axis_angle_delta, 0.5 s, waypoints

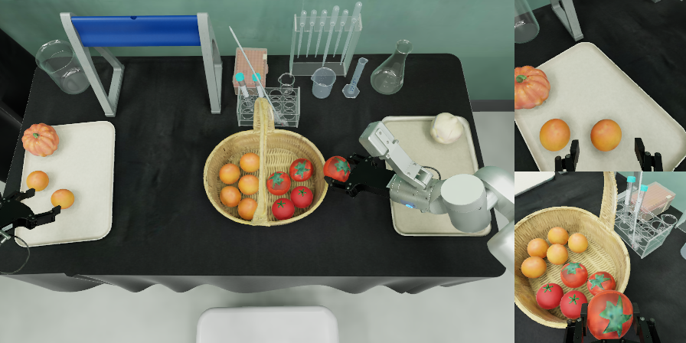R 432 -149 135, 45 64 -62, 81 -58 0, 52. L 367 490 78, 62 -35 -70, -49 -87 0, 70. Camera 153 -1 857, 35 3 -93, 3 -100 -2

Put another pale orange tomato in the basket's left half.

right position: 2.6 6.0 -0.9; rotation: -0.12 -0.21 -0.97 13.7; gripper: 1.2
left position: 1.8 -1.2 -4.6; rotation: -0.07 0.63 -0.77 0.2; gripper: 6.7
